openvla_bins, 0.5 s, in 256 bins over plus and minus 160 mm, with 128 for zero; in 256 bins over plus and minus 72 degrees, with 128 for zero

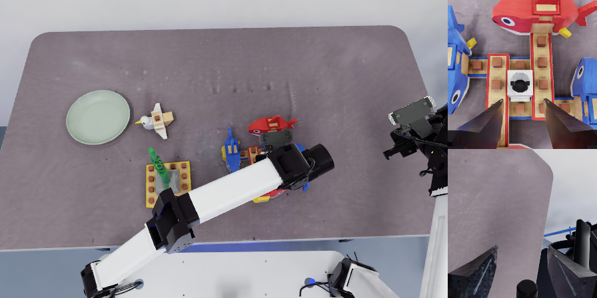R 413 -57 653, 25 -40 88, 78 -46 -43, 46. L 132 32 820, -6 -14 99, 99 -12 4, 37. Camera 866, 1 -41 -91

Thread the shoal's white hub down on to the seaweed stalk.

128 128 128 128 128 128 133 129 127 127 128 128 128 108
